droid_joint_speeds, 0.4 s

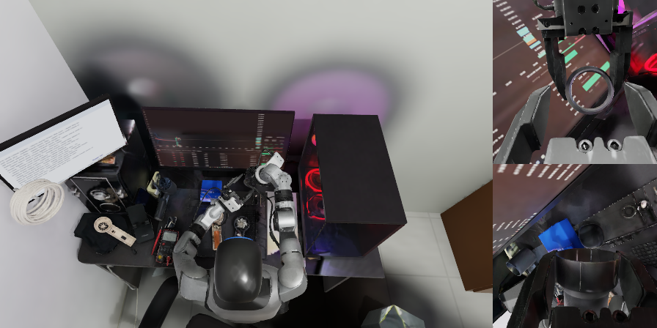R joints -82 -10 -14 67 100 45 -71, 426 -33 188, 38 35 -86, -54 -66 -51, 52. L joints -43 29 -47 32 -16 -34 -3, 394 -11 200, 65 -72 24, -54 -66 -52, 68. Camera -151 10 1206, 53 -2 -85, 1 -100 2

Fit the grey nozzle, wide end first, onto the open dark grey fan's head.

[0.00, 0.00, 0.00, 0.00, 0.00, 0.00, 0.00, 0.87, -0.04, -0.05, 0.00, 0.08, 0.00, -0.01, -0.01, 0.20]
